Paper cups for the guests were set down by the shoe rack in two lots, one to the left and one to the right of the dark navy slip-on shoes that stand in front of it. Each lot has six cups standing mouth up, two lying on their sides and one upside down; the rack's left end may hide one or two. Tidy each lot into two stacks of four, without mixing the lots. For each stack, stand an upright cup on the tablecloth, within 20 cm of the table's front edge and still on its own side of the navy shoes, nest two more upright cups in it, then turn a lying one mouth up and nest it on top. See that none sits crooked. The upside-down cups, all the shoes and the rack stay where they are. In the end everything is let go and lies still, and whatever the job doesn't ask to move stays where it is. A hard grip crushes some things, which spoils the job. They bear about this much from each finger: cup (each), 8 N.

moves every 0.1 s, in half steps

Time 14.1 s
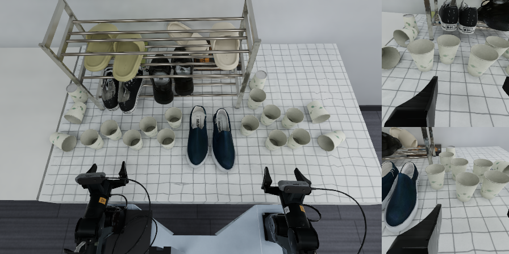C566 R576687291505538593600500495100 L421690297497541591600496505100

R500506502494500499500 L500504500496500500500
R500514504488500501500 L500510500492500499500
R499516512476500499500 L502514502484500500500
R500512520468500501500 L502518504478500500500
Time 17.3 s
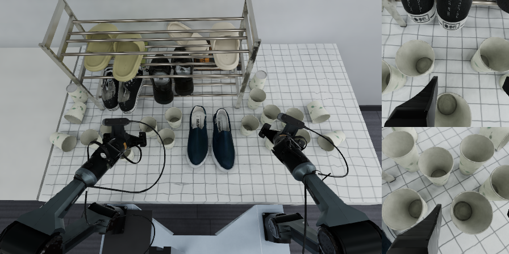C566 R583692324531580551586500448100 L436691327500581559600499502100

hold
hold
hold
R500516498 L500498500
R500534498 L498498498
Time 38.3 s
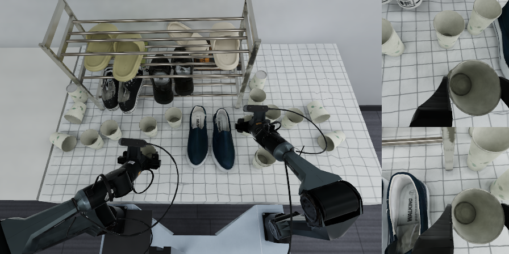C566 R557699343503580560600500495072 L455688307512580559599494488078

R503506492 L500514502498500502527
R503506492 L500504500498500502515
R503504492 L498494500
R503488488 L498480502
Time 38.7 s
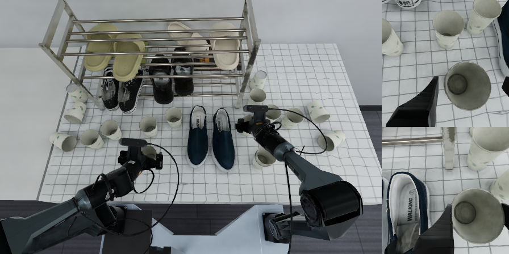C566 R557699342503580560600500495072 L455688307512580558599494488098

R504474484 L496472504
R505448474500502498500 L494474515500498504500
R503424470504504498500 L495480526
R501422474506504499500 L497488528
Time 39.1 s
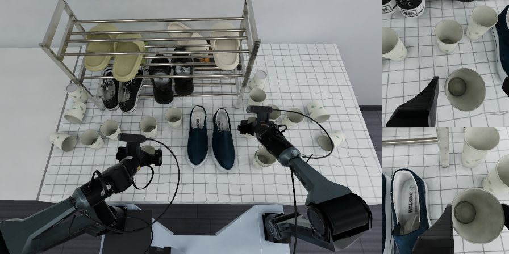C566 R559693337505581558600499493072 L454683310511580559599495489098

R501420472506502499500 L498500536
R499412470506502501500 L501508544500500502500
R500404466508502501500 L504512553
R498426478506502501500 L506510541
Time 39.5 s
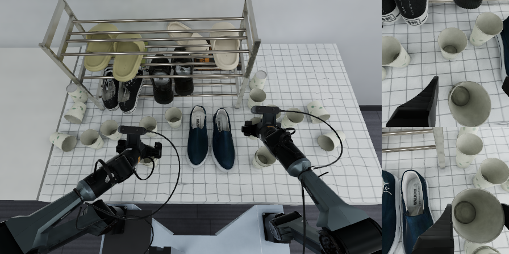C566 R560682331507580559600498491072 L454683316509581558599497490098

R501428474 L503514545
R504424466 L502516553500500500500
R506412458506500503500 L499518562
R510424445506500503500 L499522570500502502500
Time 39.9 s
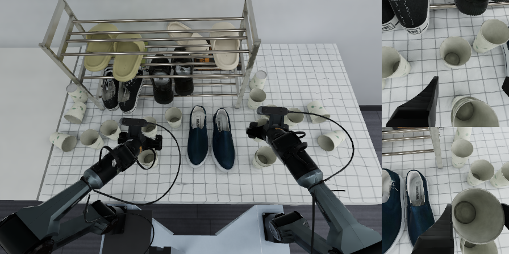C566 R562672325508580559599498490072 L453685324507581558599498490098

R513440437 L496524574
R512456443502500502500 L497522564
R514478447 L499518552
R511492451 L500516542
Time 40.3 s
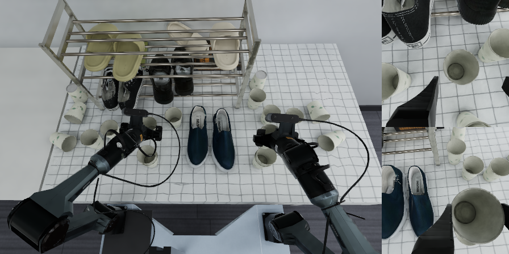C566 R564667315507580560599499489072 L452688333507581558599499489098

R511498457500500500500 L498514536502500498500
R508496465 L499514530
R505494472 L499512526
R504494478500500502500 L500510522
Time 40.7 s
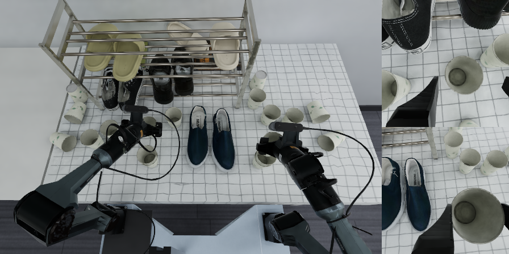C566 R566668309507580559599499489072 L452689337507581558599499489098

R504494482 L500510520
R504494482 L500510518
R504494482 L500510518
R504492482 L500510518
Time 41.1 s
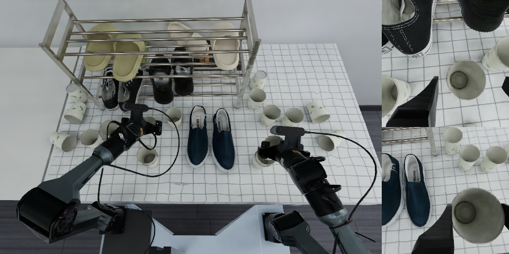C566 R567668306507581558599499490072 L451690339507581558599499489098

R503492488 L500508516
R501490494 L501506512
R500490498 L503506508
R498490500 L503506506
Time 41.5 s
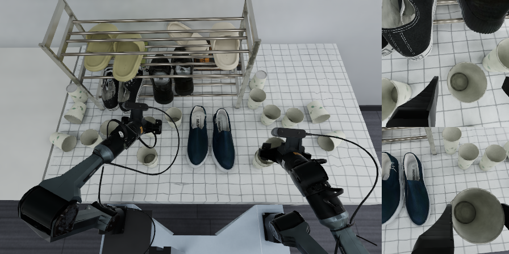C566 R567668305507581558599499490072 L451690340507581558599499489098

R498490500 L501506506
R498490500 L503506506
R500490500 L501506506
R500492502 L502504504
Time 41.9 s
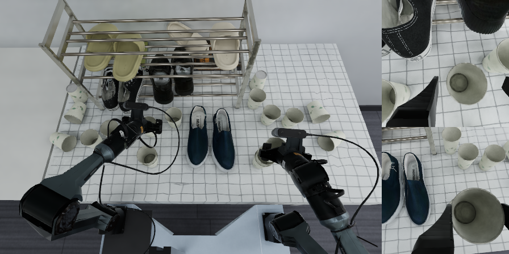C566 R567668305507581558599499489072 L451691341508581558599499489098

R500492502
R498494502
R498494502
hold
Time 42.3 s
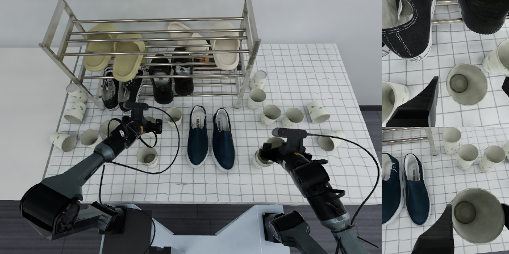C566 R567667305507581559599499489072 L451691341508581558599498489098

hold
hold
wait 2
R502516502 L498518500
R501532506500500502500 L498536500
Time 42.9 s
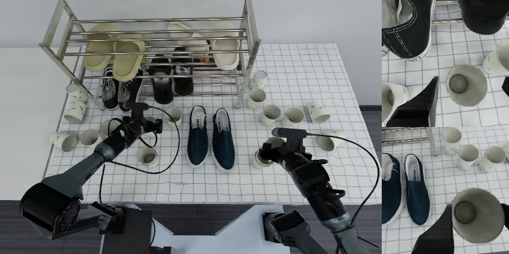C566 R567668305506580559599499490072 L452692342508581559599498489098

R499554506 L498546498
R500570504 L496550496
R500570504 L496538496
R502564504 L496524496
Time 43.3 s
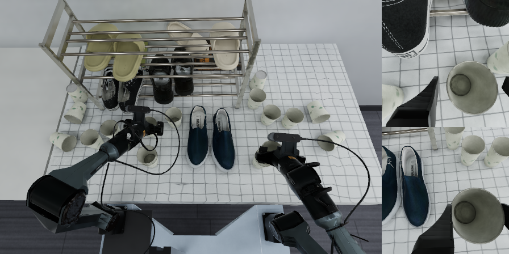C566 R566677305505581559600501491072 L452698342508581559599497489098

R502548504 L496514496
R502538504 L497510494
R502528502 L497508494498500504472
R502522502 L495508493498500504472
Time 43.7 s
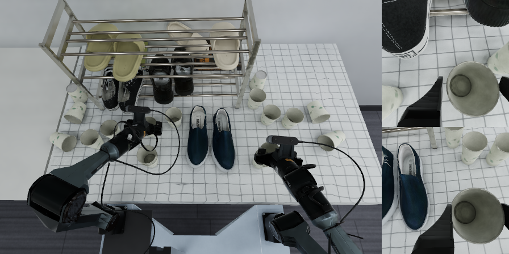C566 R567681306505579560600501490072 L452698342508580559599497490079

R502518500498500500527 L497506492498500504485
R502514500498500500527 L497506494
R502498498498502500515 L497504494
R502484496 L495502493
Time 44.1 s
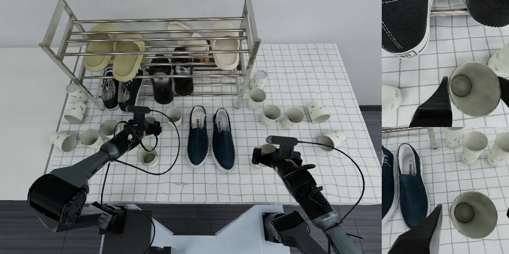C566 R567681306505579561600501490098 L451698342508580559599497490072

R507470509496498498500 L495492491
R512462523494494497500 L495480489
R521472545492486495500 L500456480500502504500
R530488561490480495500 L507430473504502502500
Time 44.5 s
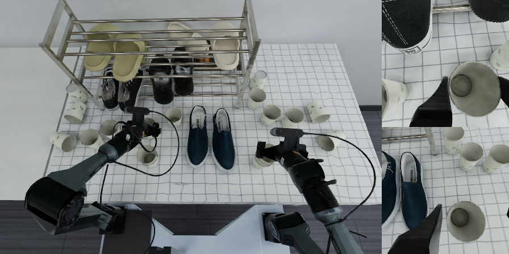C566 R569675310504581559600500493098 L450696340506582557599500489072

R535504566490476495500 L515412469508504501500
R537510568492474495500 L519404470508504499500
R534512560494478495500 L517414472506504499500
R540514561496478496500 L516414467506506499500
